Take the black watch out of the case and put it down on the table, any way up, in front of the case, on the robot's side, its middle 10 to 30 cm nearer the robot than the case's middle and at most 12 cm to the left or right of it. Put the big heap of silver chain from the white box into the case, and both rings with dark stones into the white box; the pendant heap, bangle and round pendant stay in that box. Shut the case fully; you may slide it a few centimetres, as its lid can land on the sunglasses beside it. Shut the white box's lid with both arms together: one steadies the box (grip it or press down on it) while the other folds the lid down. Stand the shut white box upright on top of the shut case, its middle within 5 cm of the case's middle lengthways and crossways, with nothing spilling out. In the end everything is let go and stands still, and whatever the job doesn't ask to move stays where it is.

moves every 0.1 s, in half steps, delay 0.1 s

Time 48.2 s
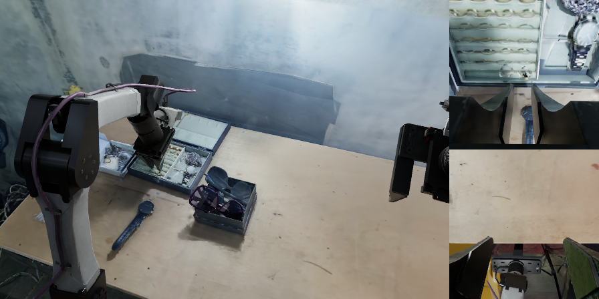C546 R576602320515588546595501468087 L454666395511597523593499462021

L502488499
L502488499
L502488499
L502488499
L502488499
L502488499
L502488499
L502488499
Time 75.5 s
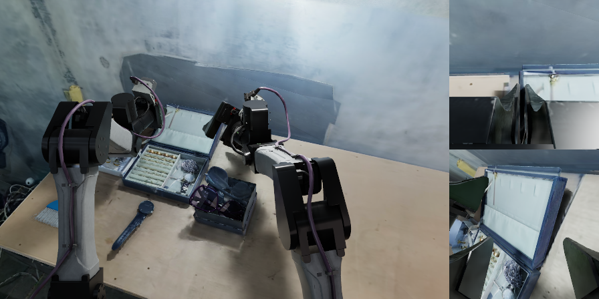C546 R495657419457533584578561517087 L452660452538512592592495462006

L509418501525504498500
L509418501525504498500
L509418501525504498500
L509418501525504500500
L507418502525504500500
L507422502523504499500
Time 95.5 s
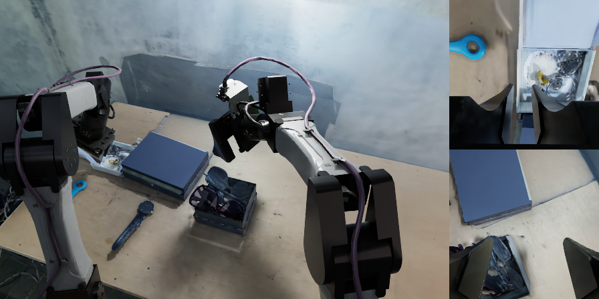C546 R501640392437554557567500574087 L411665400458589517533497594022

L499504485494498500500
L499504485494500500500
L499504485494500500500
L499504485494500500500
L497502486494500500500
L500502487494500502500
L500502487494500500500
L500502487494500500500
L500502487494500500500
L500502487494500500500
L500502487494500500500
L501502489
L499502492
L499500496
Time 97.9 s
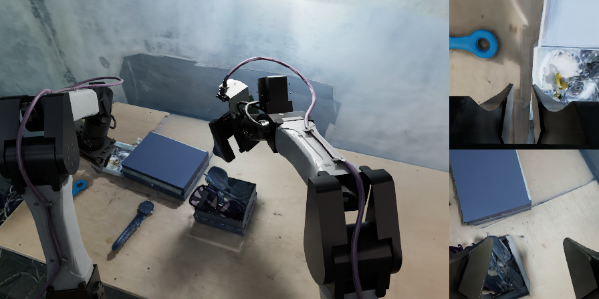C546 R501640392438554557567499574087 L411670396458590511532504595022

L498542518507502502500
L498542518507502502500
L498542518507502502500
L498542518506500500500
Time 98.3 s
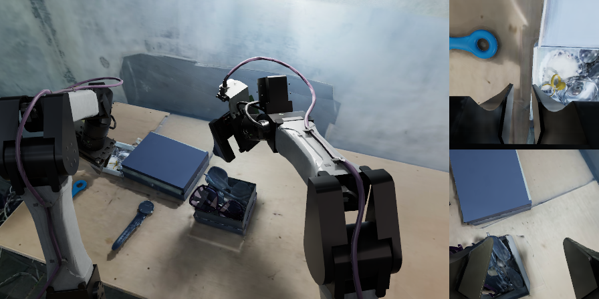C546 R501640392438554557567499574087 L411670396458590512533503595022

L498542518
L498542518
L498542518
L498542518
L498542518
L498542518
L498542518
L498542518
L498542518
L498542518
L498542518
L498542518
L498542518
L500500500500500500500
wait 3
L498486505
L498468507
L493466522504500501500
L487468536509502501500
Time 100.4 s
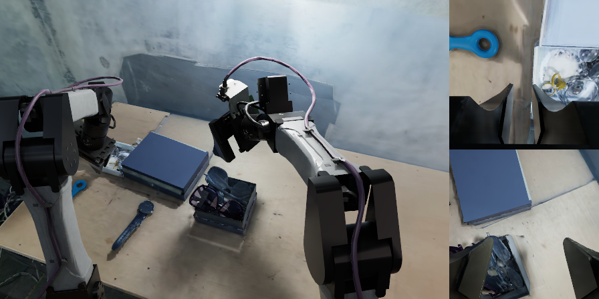C546 R501640392438554557567499574087 L411669396458590511533503595022

L490488531509502501500
L493510517
L498510513
L500506513
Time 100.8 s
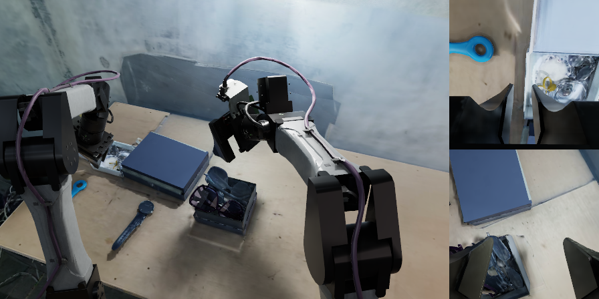C546 R501640392438554557567499574087 L410667398458590513532502595022

L499504511
L499502511
L499502511
L499502511
L499502511
L499502511
L499502511
L499502511
L501502508
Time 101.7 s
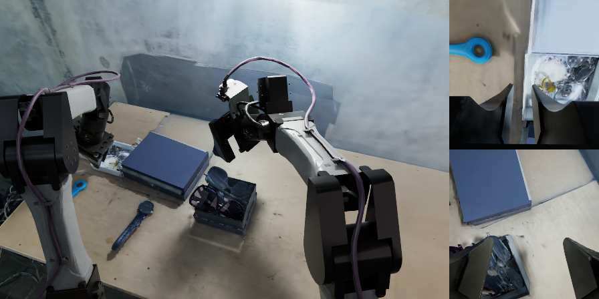C546 R501640392438554557567499574087 L410668399458590513532501595022

L499502504
hold
hold
hold
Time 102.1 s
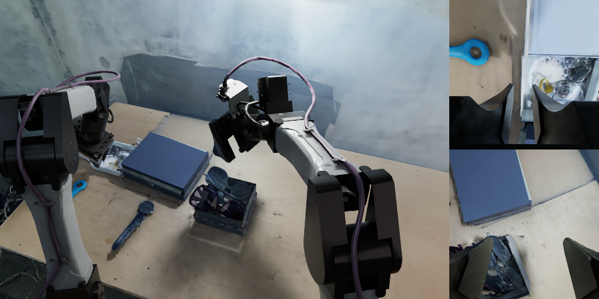C546 R501640392438554557567499574087 L409668400457589515533500594022

hold
L502512499
L502522499
L502530499
L503534503
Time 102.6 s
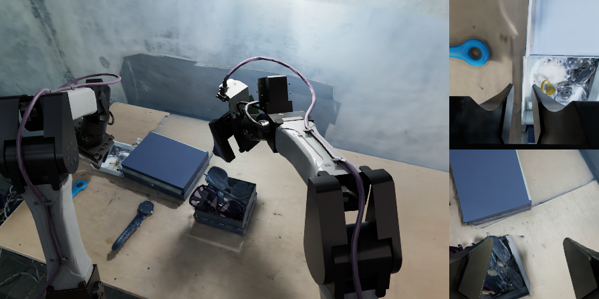C546 R501640392438554557567499574087 L410670399457589514533501594022

L504530505
L503526508
L503516508
L503508508
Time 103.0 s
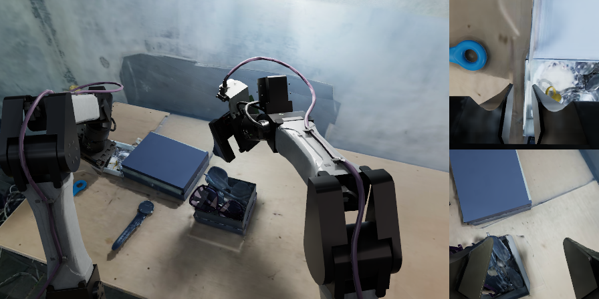C546 R501640392438554557567499574087 L410675399458589514533501594022

L502502506
L503500503
L503500503
hold
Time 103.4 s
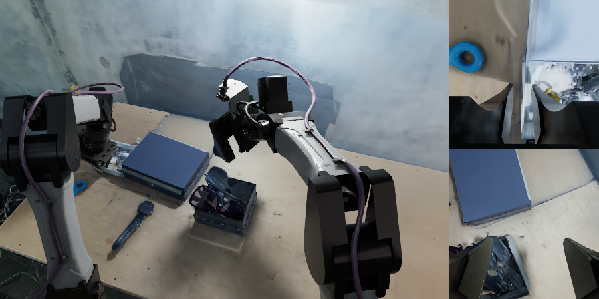C546 R501640392438554557567499574087 L409676399457589515533500594022

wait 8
L503500501500500500478
L501500502500500500478
L501498502500500500491
hold
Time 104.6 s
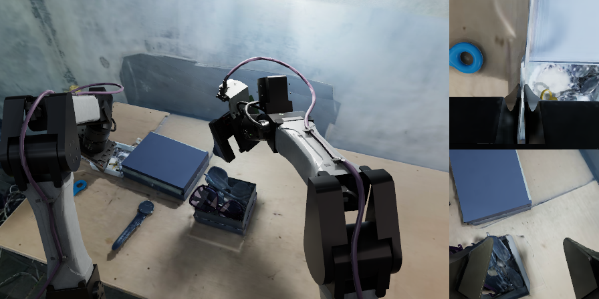C546 R501640392438554557567499574087 L409676400457589515533500595003

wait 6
L499472496
L496444495
L494428494502500499498
L495420491
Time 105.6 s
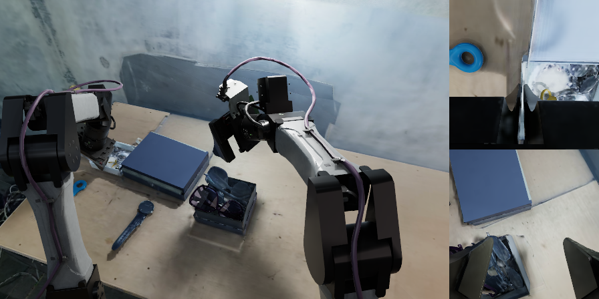C546 R501640392438554557567499574087 L409673400457589514533500594002

L496402489508502497499
L496378495513502495499
L497360497519502494499
L499356496521502493500
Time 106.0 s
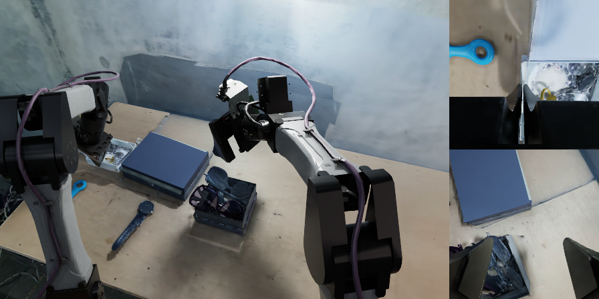C546 R501640392438554557567499574087 L409665398458590513534502594002

L508362491518500492499
L513370489516500490499
L535400498514524491499
L553430505514548493499
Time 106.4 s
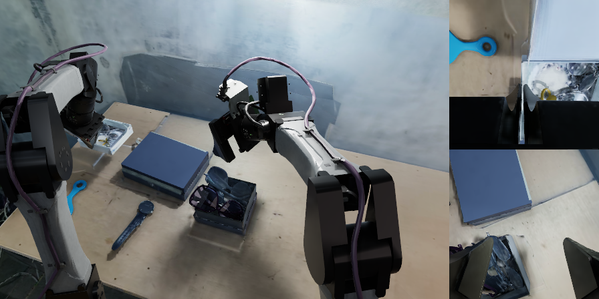C546 R501640392438554557567499574087 L409650400460589519534495594002

L568454508513566495499
L578468511511578496499
L580472523513582495499
L576470531518584496499
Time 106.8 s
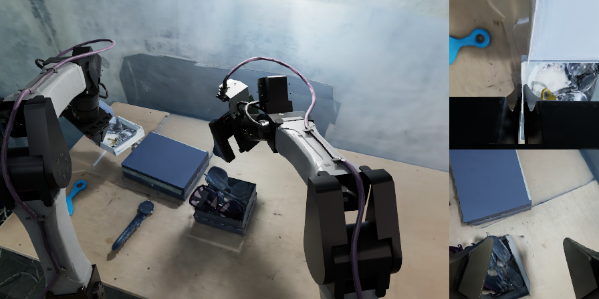C546 R501640392438554557567499574087 L417647399469591527559496581002

L577466533520584495499
L579464532521584495499
L582466535521584495499
L581472533519586494499
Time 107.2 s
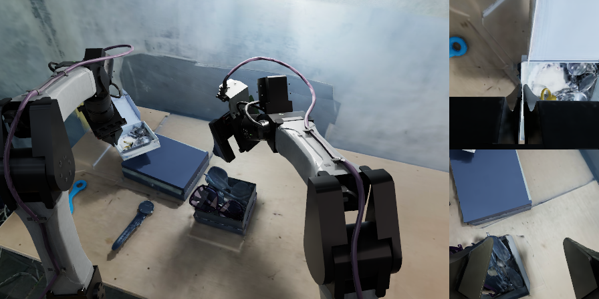C546 R501640392438554557567499574087 L426649401483592536585495552002

L583474537519586494499
L584480541518586492499
L585482538516586492499
L587484538514586491499
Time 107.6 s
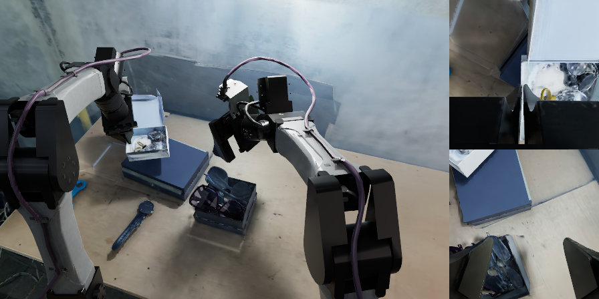C546 R501640392438554557567499574087 L437650404500592540599494516002

L587482531513586489499
L586482521511586488499
L577494516509578489499
L571506516509570490499
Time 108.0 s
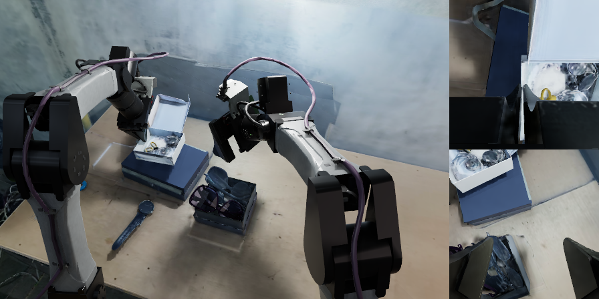C546 R501640392438554557567499574087 L447652408516591538597492477002

L553532512509548489499
L541550507509530489499
L529542509509516489499
L525532511509510489499
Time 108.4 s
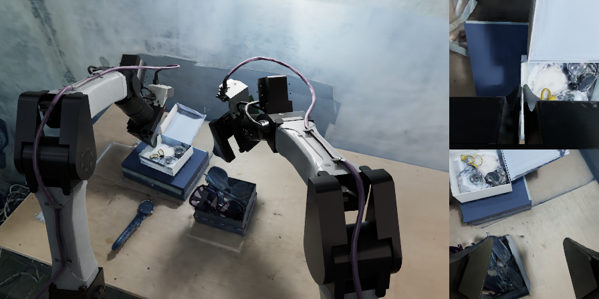C546 R501640392438554557567499574087 L452659407524592532590491458002

L525508519511508490499
L525500517511508490499
L510502518511504494499
L498504518511500496499
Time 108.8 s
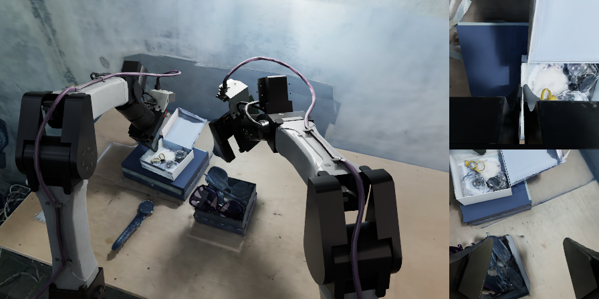C546 R501640392438554557567499574087 L452661408525591532589491456002

L498504518509500497499
L500502517509500497500
L501502516509500497500
L501502516509500497500
L501502516509500497500
L501502516509500497499
L501502516509500497500
L501502516509500497500
L501502516509500497500
L501502516509500497500
L503502516509500497499
L501502516509500497500
L501502516509500497500
R493512522488508521485 L501502516509500497514
R486524545476518542485 L501502516509500497512
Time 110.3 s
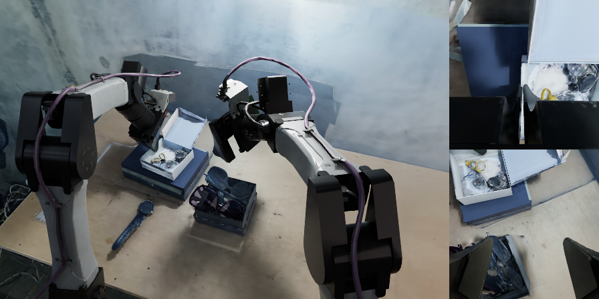C546 R501641392438554557567500574084 L452662408526591533589491456003

R482524557469526557477 L503500514508500497508
R482506557467530564485 L501494508
R481480555469530570477 L501494502
R475462557473530570485 L501496497
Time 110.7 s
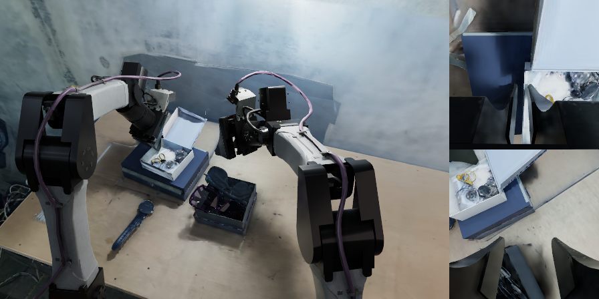C546 R500651398435552556574528561055 L452662410526589536589492455013

R473462558474528572477 L500468494
R475470555472528571485 L499440492
R476474555470528572476 L499420490
R481474555470530572485 L499404492501500497500
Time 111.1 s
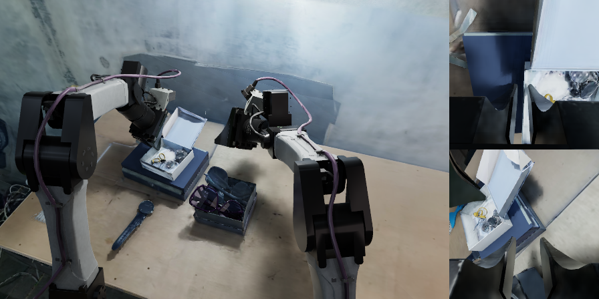C546 R497652406431541560570559540027 L452660411526589536589492455013

R485476554472532571481 L503412478502498482500
R489476554473534570490 L504420463501496466500
R487480553484526552490 L501424460505494447500
R486486551493518536500 L501430460508492436500
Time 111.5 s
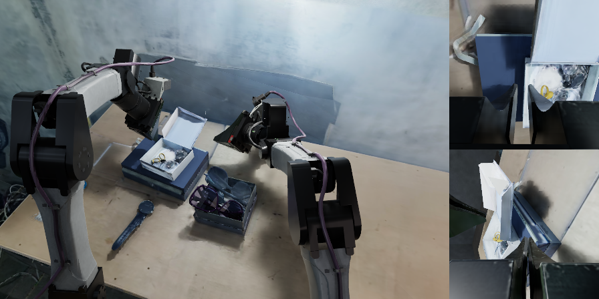C546 R494655412431532565553583516000 L451653410531587538589487457013

R485490548503512520500 L507438466511492428494
R485496543508508512500 L514440474515494425494
R483504536509506508500 L521448480515498433492
R479514531508504506500 L523454486516500442500
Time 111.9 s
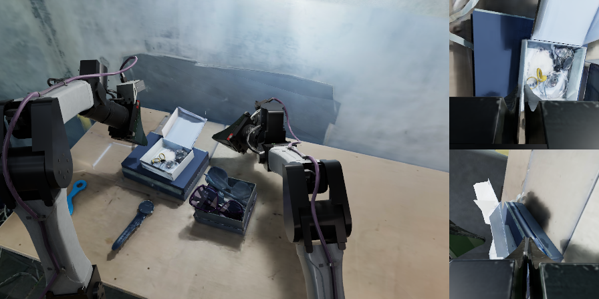C546 R493659417431528567545589509000 L446652404551575542585462465001

R476520527508502504500 L525462493515504459500
R474520528508502504500 L525468498514506472500
R488492519510500503500 L518474504510504486500
R504466511511498501500 L510486503506504494500
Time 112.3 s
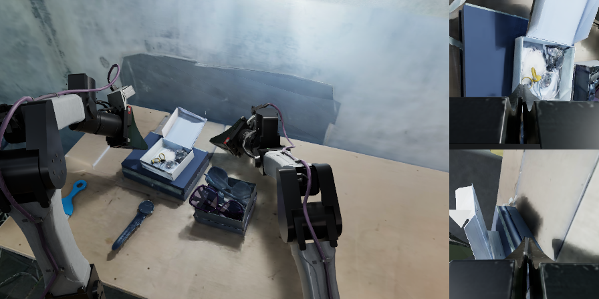C546 R491666420431528567545589509000 L447654403561565545579450465000

R507456508511498501500 L508488499502502495500
R505456509511500501500 L509488495
R501456508511498501500 L509490495500502494500
R501456508511498501500 L510490492500502494500
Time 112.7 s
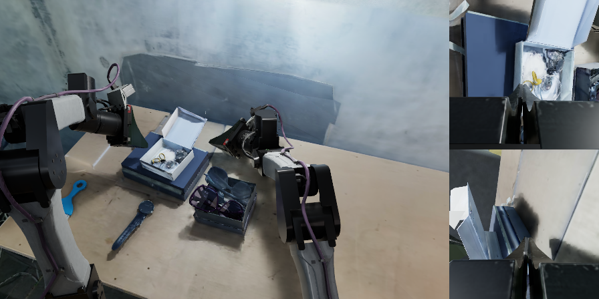C546 R491666420431528567545589509000 L447653404561564546579451463000

R501456508511498501500 L510490492498502494500
R503458508509498501500 L510488492498502494500
R500458506509498501500 L508486493498502494500
R501462504509498501500 L511486494498502494500
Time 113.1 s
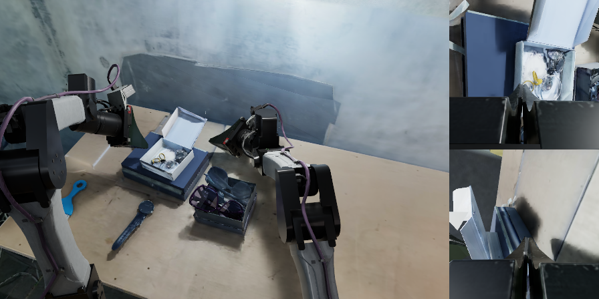C546 R491665421431527567544589509000 L447654404561564546579451463000

R501468504507498502500 L511486494498502494500
R501468504507498502500 L509486495498502494500
R501468502507498502500 L509486495498502494500
R501468502507498502500 L509486495498502494500
R501468504507498502500 L511486494498502494500
R501468504507498502500 L511486494498502494500
R501468502507498502500 L508486493498502494500
R501468502507498502500 L509486495498502494500
R501468504507498502500 L509486495498502494500
R501468504507498502500 L509486495498502494500
R494468502507494502500 L510492492498506494500
R487470500507490502500 L509498490498508494500
R487472500507490502500 L509498490498508494500
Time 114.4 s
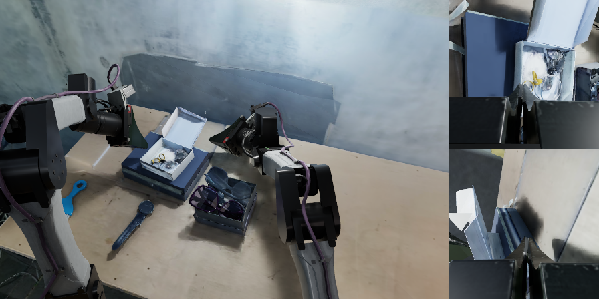C546 R490664421431526567544589511000 L447654404562564546579450463000

R490484497504492501500 L509496490499508496500
R494498494500494500500 L508494493499506496500
R494502494 L508492493501506496500
R494502494 L508492493501506496500
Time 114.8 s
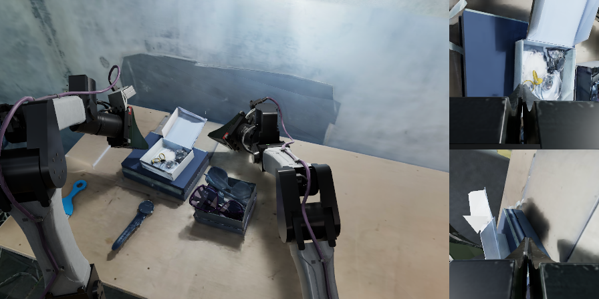C546 R490661422430524567544589514000 L447654404562564545578450462000

R494500494 L508492493498506494500
R494500494 L508492493498504494500
R496500495 L508492493498504494500
R496500495 L506492494499504496500
R496500495 L506492494499504496500
R494500494 L506492494499504496500
R494500494 L506492494499504496500
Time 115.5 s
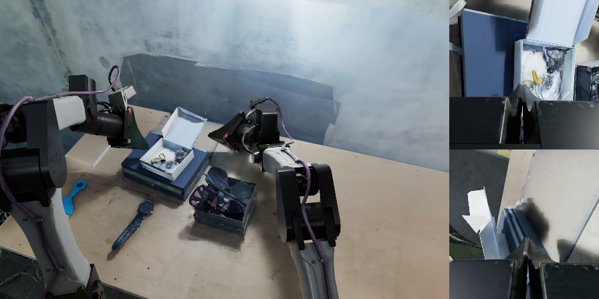C546 R490661422430525567544589514000 L447654404563564545578450462000

R494500496 L506492494499504496500
R496500495 L507492496
R497500497 L506492498
R497500497 L503492501
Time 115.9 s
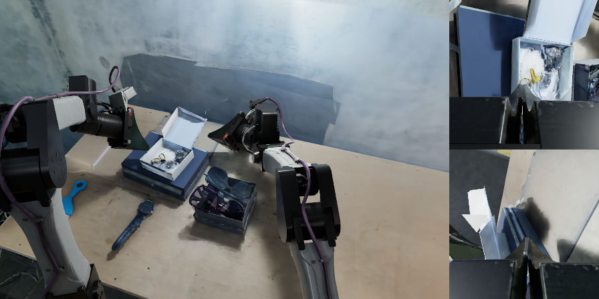C546 R490661421429525566544589514000 L448654403564563544577449462000

R497500497 L503492503
R497500497 L501492504
R497500497 L501492504
R495500498 L501492504
R497500497 L501494504
L501494504
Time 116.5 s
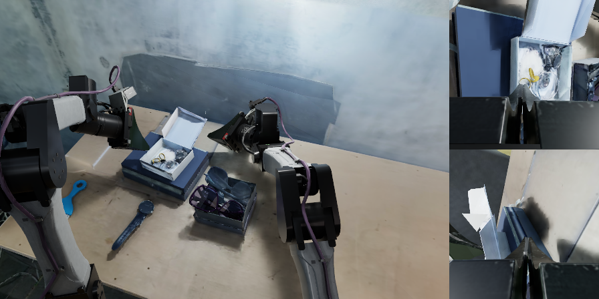C546 R490661421429524566544589514000 L448654403564563543577449462000

L501494502
L501496502
L501496502
L501496502
L501496502
L501496502
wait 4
L503504501
L505510502500502500500
R490502508 L505518502
R479504513 L503526503
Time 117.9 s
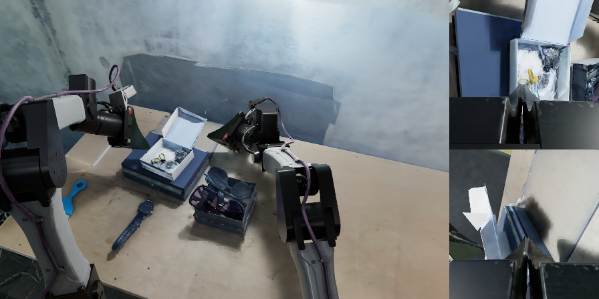C546 R489661421428524566543589514000 L448654403564563543576449461000

R473508520 L501530504
R467516520 L501534504
R461518516 L503530503
R460518514493502498500 L504528499
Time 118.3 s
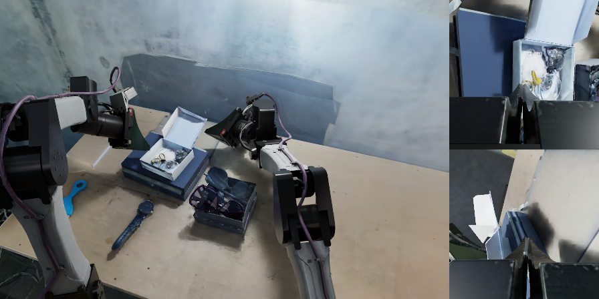C546 R487660424427522565543589518000 L448655404565563544576449461000

R465514514493504498500 L502528495
R468512517493506498500 L502526493
R480514515493508498500 L502526493
R491518510491508499500 L502526493
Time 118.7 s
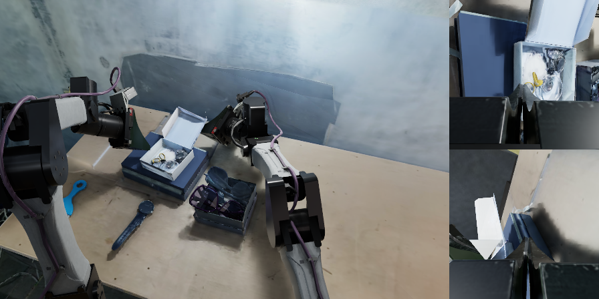C546 R481659426426522563542588520000 L448656404565562544576449460000

R498522507491510499500 L502526493
R503520508492510501500 L502526493
R501516508494508500500 L502526493
R500516506494508500500 L502524493
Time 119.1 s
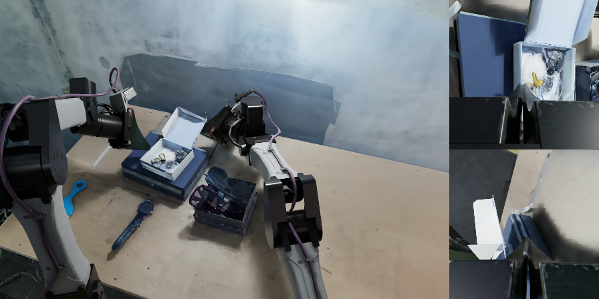C546 R480660426426523563543588519000 L448656404566561544575448460000

R500516506494508500500 L502524493
R500514506494508500500 L502524493
R500514506494508500500 L502524493
R500514506496508499500 L502524493
R500514506496508499500 L502524493
R500514506496508499500 L502524493
R500514506494508500500 L502524493
R500514506494508500500 L502524493495498504500
R500514506494508500500 L502524493495498504500
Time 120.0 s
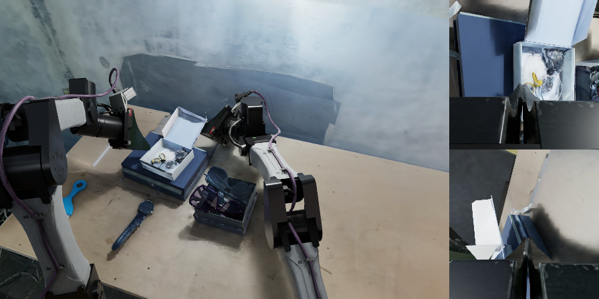C546 R480660426426523564543588518000 L448656404566560545575448459000

R499514504496506499500 L502524493495498504500
R499514503496506501500 L502524493495498504500
R499514503494506502500 L502524493495498504500
R499514503494506502500 L502524493495498504500
